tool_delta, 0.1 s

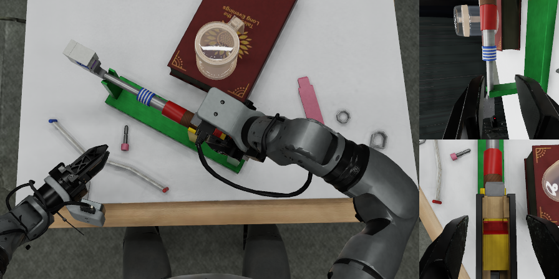R 14 765 165, -51 81 29, 47 -1 88, 53. L -186 819 128, 67 24 70, -13 97 -21, 28. Camera 952, 0 98 18, 100 0 0

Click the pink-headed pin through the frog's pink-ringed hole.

R500500500500501500501 L495502500499487480499
